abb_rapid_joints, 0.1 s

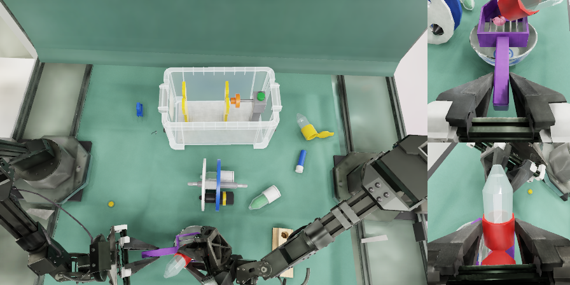R joints 37 21 11 -79 35 57, -230 48 129, 7 85 -52, 74 31 60, 36. L joints -61 21 40 94 65 -147, -222 131 76, 22 -92 -32, -97 -22 -2, 16. Camera -281 -12 924, 40 1 -92, 5 -100 1
T_ROB_R: MoveAbsJ [37.1,20.6,10.5,-79.0,34.9,56.8], vmax, fine, tool0;
T_ROB_R: g_MoveTo 36.0;
T_ROB_L: MoveAbsJ [-61.4,20.6,40.4,94.5,65.3,-147.5], vmax, fine, tool0;
T_ROB_L: g_MoveTo 15.8;

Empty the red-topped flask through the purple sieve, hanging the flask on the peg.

T_ROB_R: MoveAbsJ [36.2,19.6,11.9,-79.4,34.4,65.0], vmax, fine, tool0;
T_ROB_R: g_MoveTo 0.4;
T_ROB_L: g_MoveTo 0.0;
